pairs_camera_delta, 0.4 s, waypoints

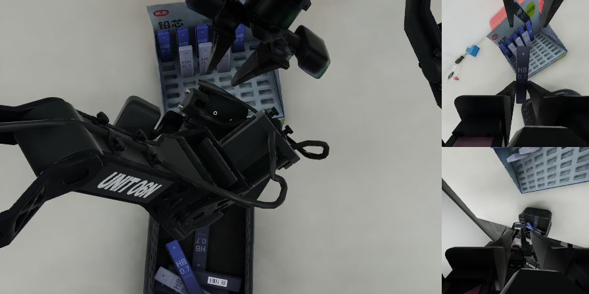R 5 -92 739, -53 66 53, 85 39 36, 32. L -44 -18 765, -14 -37 92, 86 42 30, 17. Camera 838, 1 -40 -92

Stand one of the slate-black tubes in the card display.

R: position x=-18 y=+16 z=+12 rotation rx=-0.4 ry=+0.5 rz=+0.5 grip=+1 | L: position x=+0 y=+0 z=+0 rotation rx=+0.5 ry=+0.1 rz=-0.5 grip=-17
